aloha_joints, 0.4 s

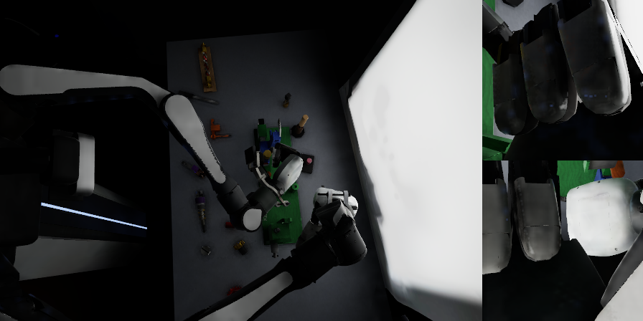R joints -1 -99 118 22 -60 -108, 533 -115 154, -56 -19 -81, -55 -65 53, 90, tips 28 132 69, 31 13 79, 22 72 5, 35 72 -11, 50 70 -24. L joints 23 -124 108 79 93 19, 461 122 90, -17 48 -86, 95 32 -1, 21, tips 37 -95 71, 37 -47 72, 19 -71 12, 34 -70 -2, 41 -78 -26. Camera 358 -130 866, 3 29 -96, 99 -11 0
[0.400, -2.159, 1.883, 1.380, 1.629, 0.335, 0.22, 0.037, -0.095, 0.071, 0.037, -0.047, 0.072, 0.019, -0.071, 0.012, 0.034, -0.070, -0.002, 0.041, -0.078, -0.026, -0.021, -1.732, 2.058, 0.376, -1.048, -1.892, 0.95, 0.028, 0.132, 0.069, 0.031, 0.013, 0.079, 0.022, 0.072, 0.005, 0.035, 0.072, -0.011, 0.050, 0.070, -0.024]

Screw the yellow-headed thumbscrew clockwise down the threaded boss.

[0.468, -1.949, 1.472, 1.546, 1.550, 0.337, 0.00, 0.037, -0.095, 0.071, 0.037, -0.047, 0.072, 0.019, -0.071, 0.012, 0.034, -0.070, -0.002, 0.041, -0.078, -0.026, -0.021, -1.732, 2.058, 0.376, -1.048, -1.892, 0.99, 0.028, 0.131, 0.069, 0.031, 0.014, 0.079, 0.022, 0.072, 0.005, 0.035, 0.072, -0.011, 0.050, 0.070, -0.024]
